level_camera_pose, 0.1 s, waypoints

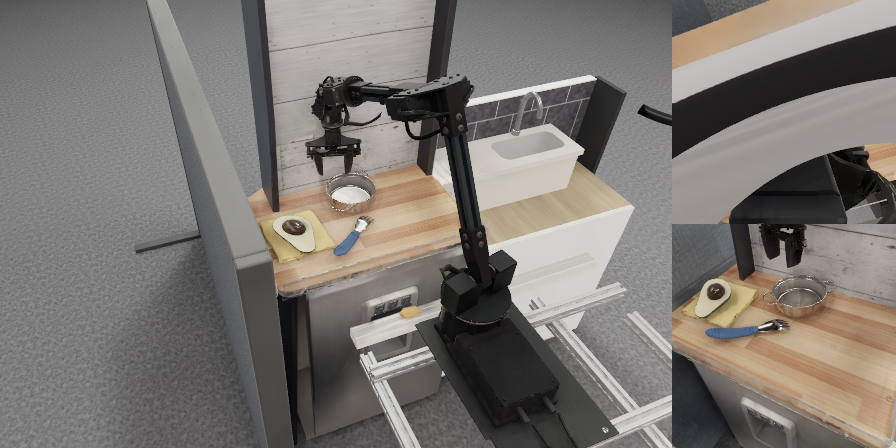R -5 587 827, 4 100 1, 100 -4 5, 40. Camera 675, 0 66 75, 100 0 0
R499647457504600501600496505040

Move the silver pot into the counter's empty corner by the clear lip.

R495653459506600500600494502040
